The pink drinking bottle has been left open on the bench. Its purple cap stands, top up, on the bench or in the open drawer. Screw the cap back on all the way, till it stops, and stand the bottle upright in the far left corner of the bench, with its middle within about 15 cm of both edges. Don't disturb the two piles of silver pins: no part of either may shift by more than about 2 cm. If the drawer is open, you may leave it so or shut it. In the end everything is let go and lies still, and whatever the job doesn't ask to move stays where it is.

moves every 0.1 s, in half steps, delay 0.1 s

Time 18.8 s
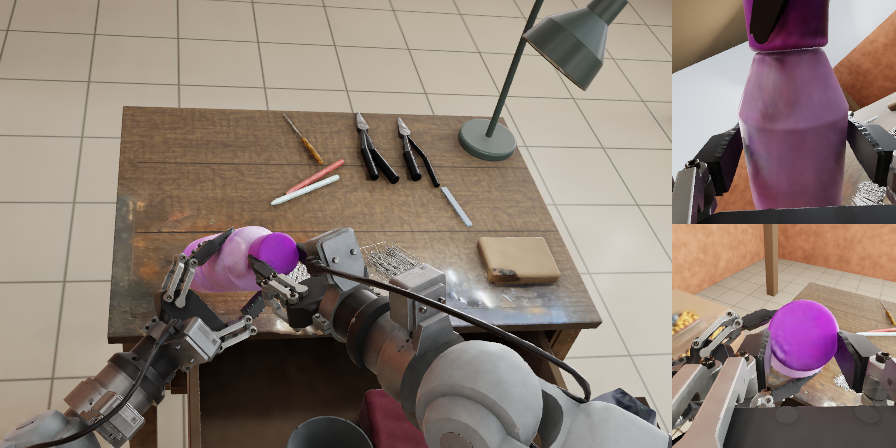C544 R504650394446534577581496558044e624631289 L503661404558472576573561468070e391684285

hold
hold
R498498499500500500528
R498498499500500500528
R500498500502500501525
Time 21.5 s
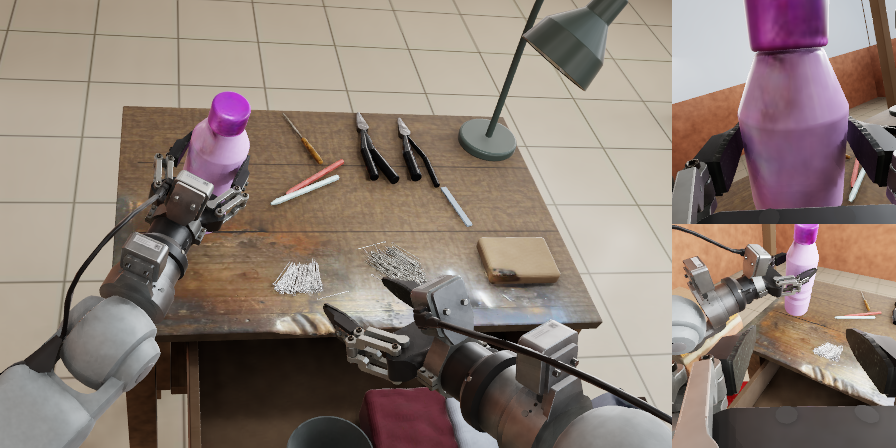C544 R525645378446534577581496559071e637627260 L488657448527487595595521476070e415691304

L482494549492492491490
Re500488500 L478500561487490488490
Re500488500 L474496573486490485490
L482494549492492491490
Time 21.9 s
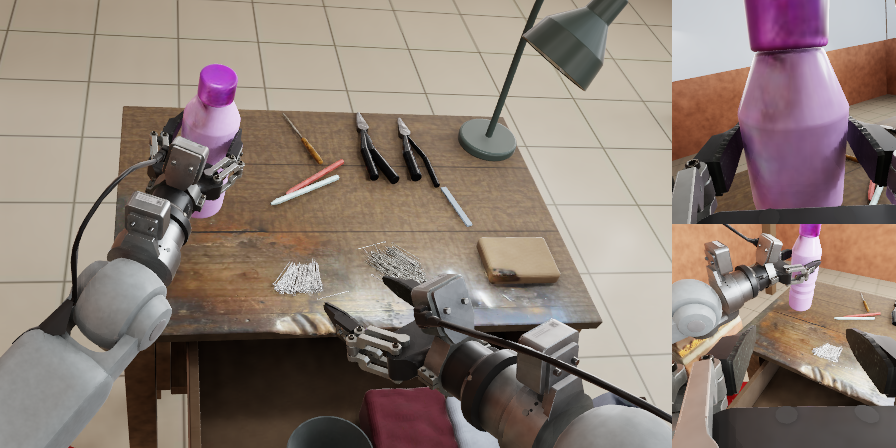C544 R525644378446534577581496559071e637626260 L484657459520493598597511481070e422689310

L483498547493494492490
L482502559492494491490
L474500573490492490490
L482498549494494495490
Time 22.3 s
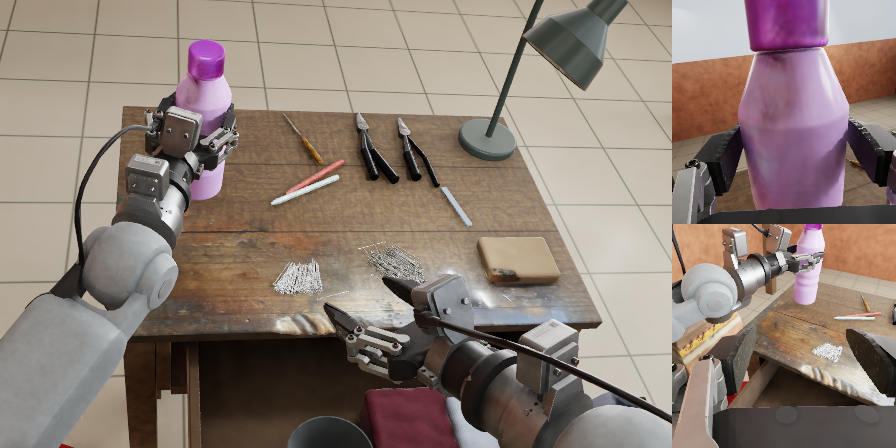C544 R525644378446534577581496559071e637626260 L480657470515497599599504485070e428686317

L484502548497496498490
L482508559497498498490
L475508571
L483506547498498499490
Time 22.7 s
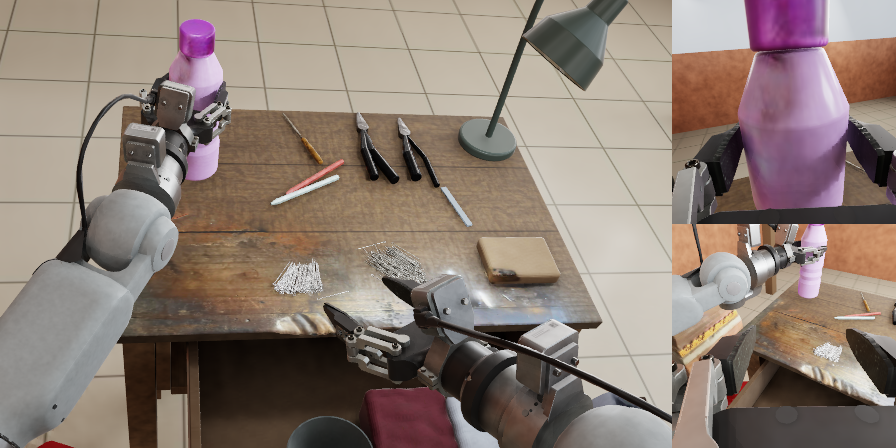C544 R525644378446534577581496559071e637626260 L476657481513499599599501487070e432680324

L484510548
L489512559
L480512565
L484512543
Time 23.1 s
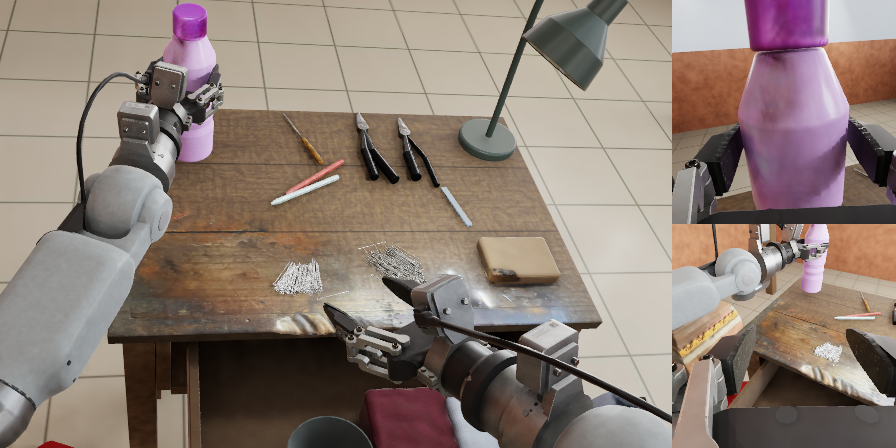C544 R525644378446534577581496559071e637626260 L472658492512499599599500488070e436673331

L489516532
Re500488500 L495518531e511464523
Re500488500 L493518530e511462523
L494516525
